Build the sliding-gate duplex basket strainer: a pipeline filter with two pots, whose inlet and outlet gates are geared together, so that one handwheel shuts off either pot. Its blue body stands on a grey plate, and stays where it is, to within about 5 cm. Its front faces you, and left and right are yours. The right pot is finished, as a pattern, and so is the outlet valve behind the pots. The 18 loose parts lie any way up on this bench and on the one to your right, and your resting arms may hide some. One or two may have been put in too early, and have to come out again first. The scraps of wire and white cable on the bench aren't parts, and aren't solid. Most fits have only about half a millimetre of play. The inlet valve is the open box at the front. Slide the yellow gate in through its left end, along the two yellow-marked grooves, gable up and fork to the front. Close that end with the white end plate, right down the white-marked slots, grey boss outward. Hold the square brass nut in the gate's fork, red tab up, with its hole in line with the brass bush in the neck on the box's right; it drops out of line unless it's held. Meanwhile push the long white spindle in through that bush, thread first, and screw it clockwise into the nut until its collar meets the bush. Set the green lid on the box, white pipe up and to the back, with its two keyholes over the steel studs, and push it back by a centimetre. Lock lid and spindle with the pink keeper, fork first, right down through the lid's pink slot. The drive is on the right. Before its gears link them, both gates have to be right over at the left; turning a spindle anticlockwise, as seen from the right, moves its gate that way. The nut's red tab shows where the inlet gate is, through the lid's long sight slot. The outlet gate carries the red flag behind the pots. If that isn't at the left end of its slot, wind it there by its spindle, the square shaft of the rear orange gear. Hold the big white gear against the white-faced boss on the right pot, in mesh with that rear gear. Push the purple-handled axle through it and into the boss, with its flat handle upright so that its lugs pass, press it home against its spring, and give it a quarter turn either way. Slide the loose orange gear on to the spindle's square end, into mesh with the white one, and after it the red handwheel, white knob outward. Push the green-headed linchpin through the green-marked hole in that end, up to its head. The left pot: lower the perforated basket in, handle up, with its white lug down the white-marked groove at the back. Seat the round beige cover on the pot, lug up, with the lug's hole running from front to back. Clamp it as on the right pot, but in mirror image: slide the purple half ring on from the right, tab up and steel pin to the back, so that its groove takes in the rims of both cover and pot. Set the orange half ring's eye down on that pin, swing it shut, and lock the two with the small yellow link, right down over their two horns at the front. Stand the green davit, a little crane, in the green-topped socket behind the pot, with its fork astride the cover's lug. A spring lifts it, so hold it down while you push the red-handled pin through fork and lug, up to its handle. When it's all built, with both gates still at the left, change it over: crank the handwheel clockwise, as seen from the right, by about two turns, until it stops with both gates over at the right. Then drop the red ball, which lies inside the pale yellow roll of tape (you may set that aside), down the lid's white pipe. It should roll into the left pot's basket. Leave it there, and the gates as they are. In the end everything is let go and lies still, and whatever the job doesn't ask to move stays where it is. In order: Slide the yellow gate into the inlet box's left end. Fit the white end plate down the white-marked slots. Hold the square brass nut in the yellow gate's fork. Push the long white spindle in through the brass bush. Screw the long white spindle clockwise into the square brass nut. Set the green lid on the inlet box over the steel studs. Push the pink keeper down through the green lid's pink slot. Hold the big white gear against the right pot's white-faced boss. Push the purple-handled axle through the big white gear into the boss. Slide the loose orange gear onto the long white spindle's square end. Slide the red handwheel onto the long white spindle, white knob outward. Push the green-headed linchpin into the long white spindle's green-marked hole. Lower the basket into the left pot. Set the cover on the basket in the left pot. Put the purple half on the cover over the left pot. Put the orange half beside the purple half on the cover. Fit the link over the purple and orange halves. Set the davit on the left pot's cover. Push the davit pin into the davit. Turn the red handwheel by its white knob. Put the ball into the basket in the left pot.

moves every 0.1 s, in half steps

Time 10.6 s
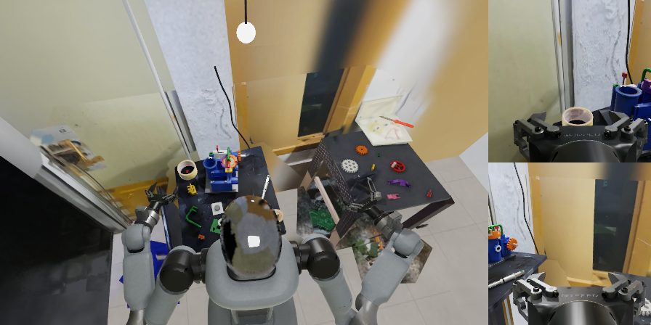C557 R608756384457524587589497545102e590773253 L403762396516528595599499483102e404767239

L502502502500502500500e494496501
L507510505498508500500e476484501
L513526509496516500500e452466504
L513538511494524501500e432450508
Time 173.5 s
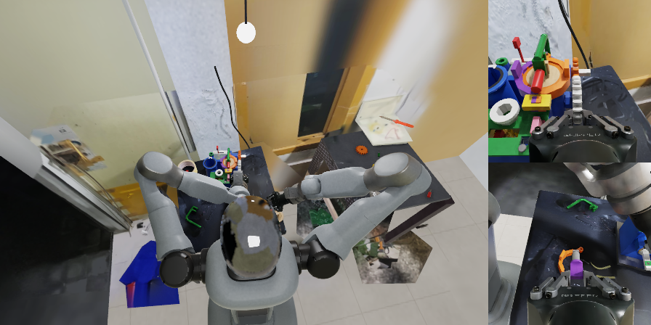C557 R509784371430571502483480596022e609658342 L486786422499563578600501500015e410687369

R524558640541506491490e490540553
R523552646545506493490e488546556
R519546647550504496490e488550556
R510536642552500498490e486558556
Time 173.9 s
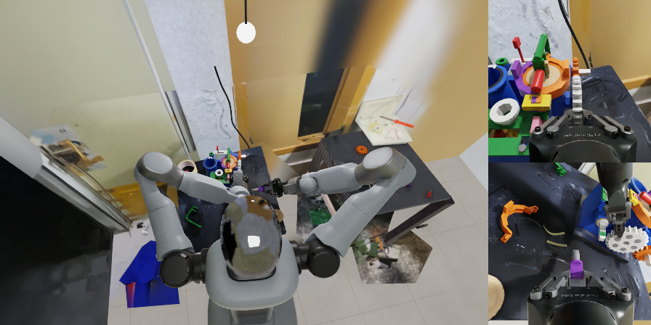C557 R514794405434568533484445582022e607668355 L486786422499563578600501500015e410687369

R503526633552500500490e488562554
R494512620553496504490e488566550
R487504598551492508490e487570546
R481496581552490510490e487572542
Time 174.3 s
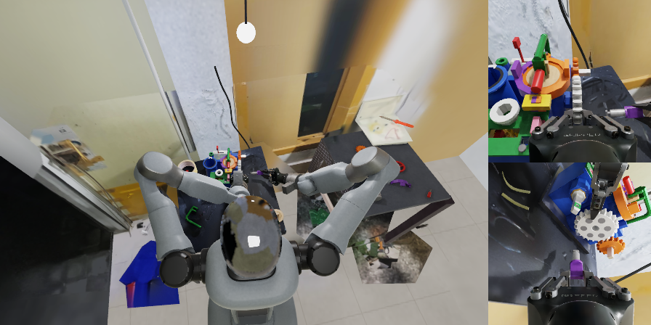C557 R512794429429547553484416552022e605681364 L486786422499563578600501500015e410687369

R474494557548488513490e488572538
R470490536544488515490e490572531
R472488517540486516490e491568525
R474486499536484516490e490562519
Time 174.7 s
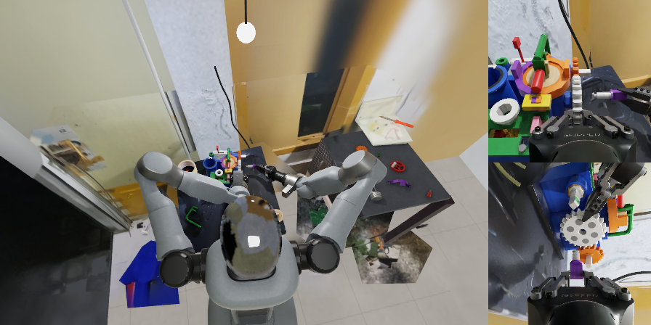C557 R506790435420520556491403521022e603695370 L486786422499563578600501500015e410687369

R477488491532486514490e492556515
R480492482526488513490e493550511
R484492480519490512490e495540507
R490496483513492509490e496530504
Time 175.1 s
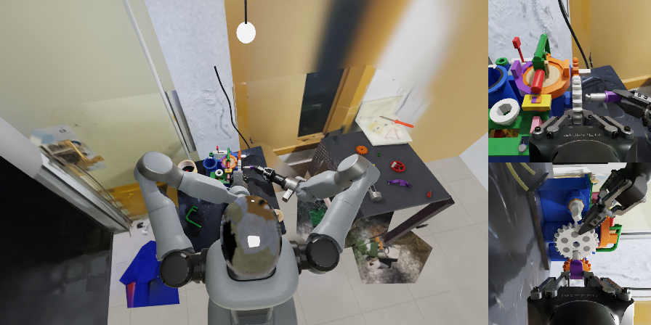C557 R502788431414504552498400504022e602703372 L486786422499563578600501500015e410687369

R493498489507494505490e496518502
R496500496e498508502
hold
hold
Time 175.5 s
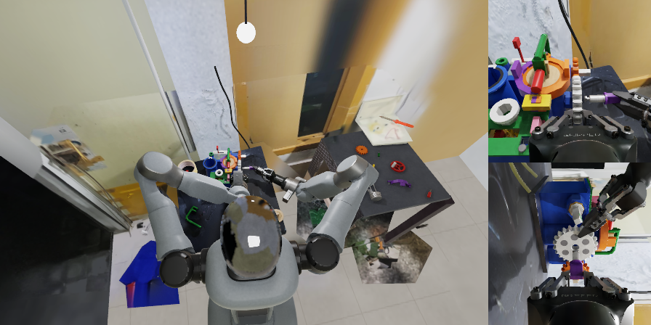C557 R502787430413501550500400501022e601705372 L486786422499563578600501500015e410687369

hold
hold
hold
hold
hold
L500498502
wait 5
R498498498
R496498496496502498490
R492498497
